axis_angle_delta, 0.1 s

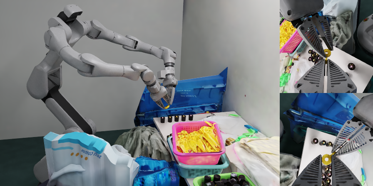R 596 98 159, 22 58 -79, 68 49 55, 30. L 611 139 164, 19 -56 -81, -82 36 -45, 6. Camera 1068 -1665 907, -32 88 -34, 94 34 0

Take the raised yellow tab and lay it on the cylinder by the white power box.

right position: 0.0 0.0 -0.1; rotation: 0.07 0.04 1.00 0.4; gripper: 4.5
left gripper: 0.0
